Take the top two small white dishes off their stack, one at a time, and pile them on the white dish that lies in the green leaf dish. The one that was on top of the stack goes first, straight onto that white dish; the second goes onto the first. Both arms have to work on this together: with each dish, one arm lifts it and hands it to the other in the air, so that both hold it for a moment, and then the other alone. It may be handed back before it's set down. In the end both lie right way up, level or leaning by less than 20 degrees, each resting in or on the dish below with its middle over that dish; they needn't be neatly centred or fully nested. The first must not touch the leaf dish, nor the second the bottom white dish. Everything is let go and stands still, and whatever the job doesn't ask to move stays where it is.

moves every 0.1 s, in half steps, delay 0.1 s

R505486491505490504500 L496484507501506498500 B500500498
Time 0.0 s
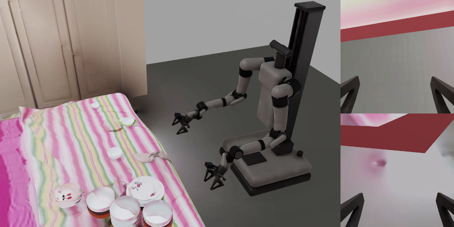C535 R510863728427567485466483592089e623809759 L556865597435567464470521593089e663809644

R510470489511480506500 L487462513502512501500
R517452482516468510500 L482442517502518501500
R520450484520464509500 L480430516502522501500
R522438478523458512500 L478422522504526499500
R522426474525454515500 L478418522505528498500
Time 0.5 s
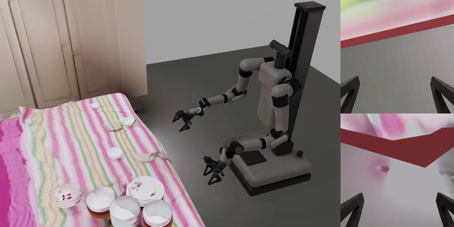C535 R513850721426562473445468578089e624805770 L553854601433570476484518597089e664805638

R525416470528448518500 L476408526505530498500
R526414469530444519500 L474400527503532499500
R522402465530442523500 L473396531503532499500
R522396465532440524500 L472396533505534498500
R526398462533438522500 L472392533505536498500
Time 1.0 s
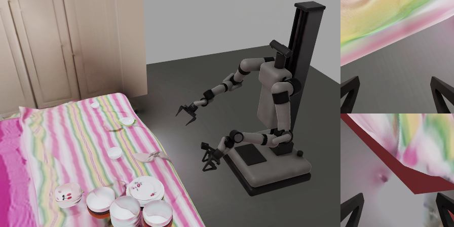C535 R521828710435559452425444534089e619790788 L547832609432573499511512599089e661795626

R526396460532438524500 L473388531505536498500
R526394460532440524500 L473388531505534498500
R528398461533440522500 L473392531505534498500
R522402465531442521500 L475396530505534498500
R520406467530444523500 L478404522503530497500
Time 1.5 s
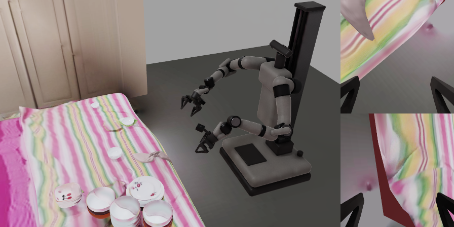C535 R529803699454563437434429477089e610769796 L540806618438575523541506591089e654777615

R522412467527448520500 L478408522503528499500
R522416467525452519500e471438492 L479410525504528499500
R513426475524458517500e473448487 L481422523504526499500
R512430479522462516500 L481430523504524499500
R506440481516470514500 L485444520503520499500
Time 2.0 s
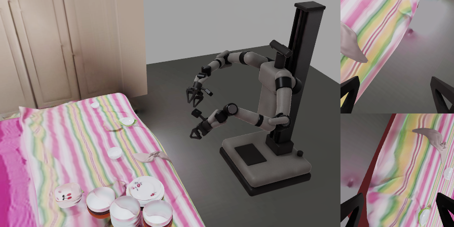C535 R535784690472571435463430439089e603756795 L536786623447575540561501579089e647761612

R508450482511474510500 L489450515501516498500
R501474492507486504500 L494472513500510500500
R499490497 L497490503
hold
L500504500
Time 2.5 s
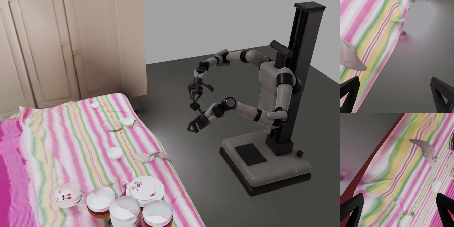C535 R537778687476573436474431432089e600754792 L534779625450575543566500575089e644754612

L502504501
L502504501
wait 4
B505500500
B510499500
B514498500
B518498500
